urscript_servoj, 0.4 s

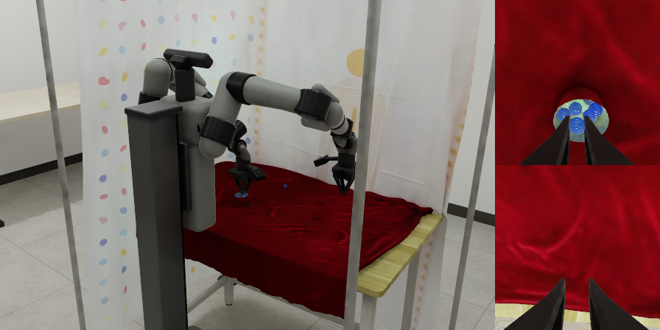R joints -60 81 -69 -109 -7 8 -64, 376 -346 148, 0 0 -100, 99 17 0, 20. L joints -79 28 -104 -103 32 44 -27, 332 62 51, 1 -1 -100, -98 19 -1, 12. Camera -1074 -1114 825, 73 60 -34, 64 -77 0
servoj([-1.0391, 1.4121, -1.2014, -1.9008, -0.1180, 0.1368, -1.1240]) # right
rq_move(200) # right
servoj([-1.3713, 0.4842, -1.8219, -1.7973, 0.5643, 0.7739, -0.4732]) # left
rq_move(221) # left

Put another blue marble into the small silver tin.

rq_move(198) # right
servoj([-1.3723, 0.4785, -1.8239, -1.7960, 0.5735, 0.7893, -0.4783]) # left
rq_move(228) # left
